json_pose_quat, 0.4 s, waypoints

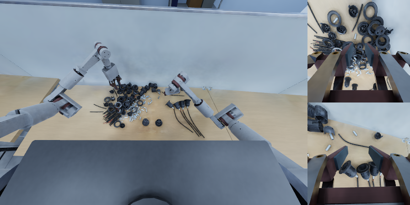R 571 -153 101, 49 -18 -85, 7 -97 24, 52. L 604 270 136, 0 0 -100, 84 -54 0, 29. Base. Head 0 60. Camera 117 -2 744, 49 -1 -87, 0 -100 1
{"right": {"position": [0.571, -0.153, 0.101], "rotation": [0.110, 0.960, 0.064, 0.250], "gripper": 0.052}, "left": {"position": [0.604, 0.270, 0.136], "rotation": [0.001, 0.877, 0.480, -0.002], "gripper": 0.029}, "base": [0.000, 0.000, 0.000], "head": [0.000, 1.047]}

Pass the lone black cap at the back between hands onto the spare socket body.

{"right": {"position": [0.639, -0.228, 0.093], "rotation": [0.083, 0.912, -0.128, 0.382]}, "left": {"gripper": 0.030}, "head": [0.000, 1.041]}
